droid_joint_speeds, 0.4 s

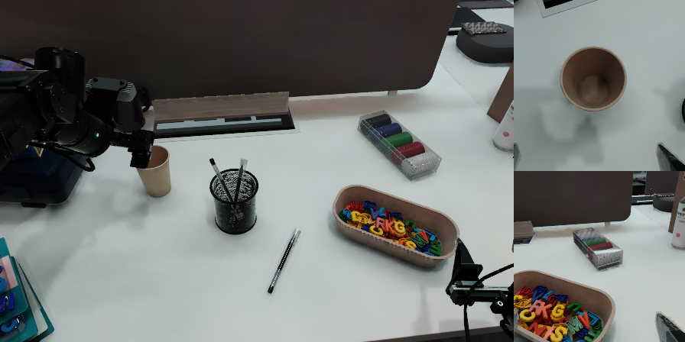R joints 2 5 2 -1 10 1, 247 -323 154, 99 -14 -9, -15 -99 -2, 88. L joints -7 112 104 -45 10 12, 511 213 168, 56 -23 -80, -37 -93 1, 88. Camera -23 48 607, 72 -10 -69, -13 -99 0

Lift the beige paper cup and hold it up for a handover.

[0.00, 0.00, 0.00, 0.00, 0.00, 0.00, 0.00, -0.01, 0.17, 0.21, -0.09, 0.00, 0.03, 0.00]
